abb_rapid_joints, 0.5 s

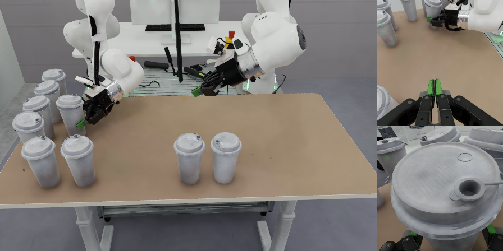R joints 31 8 -8 -148 -103 113 157, 523 -411 61, 69 -68 -25, -71 -71 0, 78. L joints -27 25 15 -88 -64 101 110, 611 32 225, -18 -80 -57, -98 22 0, 0. Camera 1487 -26 729, -81 3 -58, 4 100 0
T_ROB_R: MoveAbsJ [31.3,7.7,-7.7,-147.8,-103.3,112.7,157.2], vmax, fine, tool0;
T_ROB_R: g_MoveTo 78.0;
T_ROB_L: MoveAbsJ [-26.8,25.3,15.3,-87.6,-64.2,101.4,110.1], vmax, fine, tool0;
T_ROB_L: g_MoveTo 0.0;

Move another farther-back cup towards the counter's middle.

T_ROB_R: MoveAbsJ [31.2,6.1,-7.8,-147.8,-102.6,113.2,155.1], vmax, fine, tool0;
T_ROB_R: g_MoveTo 29.8;
T_ROB_L: g_MoveTo 0.5;
